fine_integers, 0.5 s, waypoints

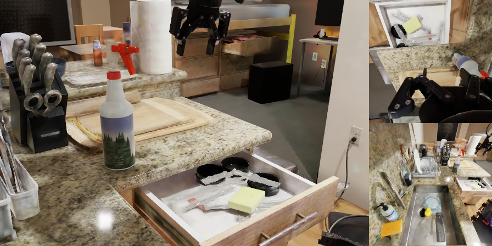R 533 -227 288, 20 -7 -98, 65 75 8, 80. Camera 306 559 423, 29 -89 -35, -95 -31 0
53333,-22694,28847,10317,27395,124,7981

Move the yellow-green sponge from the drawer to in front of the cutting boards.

44337,-25991,16363,20022,23850,1482,8021
